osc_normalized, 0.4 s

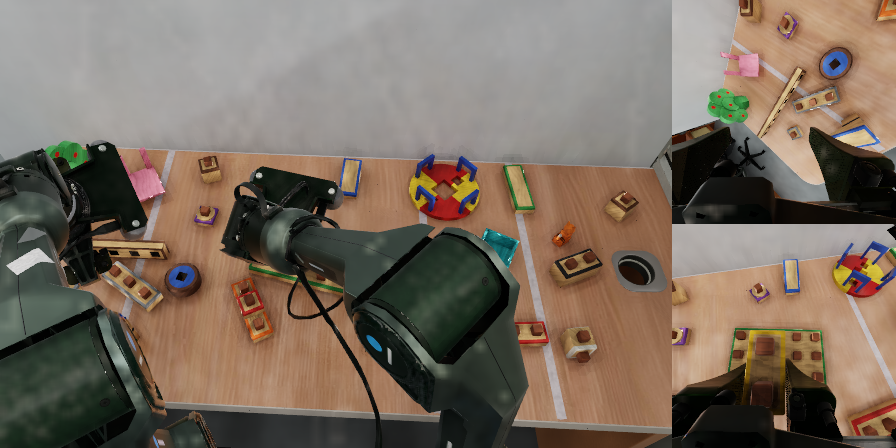R 308 48 64, 49 -9 -87, -20 -98 -1, 31. L 268 327 144, 40 25 -88, -74 -47 -47, 99. Camera -112 -31 712, 58 3 -81, 6 -100 0

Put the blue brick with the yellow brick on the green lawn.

[-0.011, -0.030, -0.038, 0.013, 0.017, -0.007, 1.00, 0.000, 0.000, 0.000, 0.000, 0.000, 0.000, -1.00]
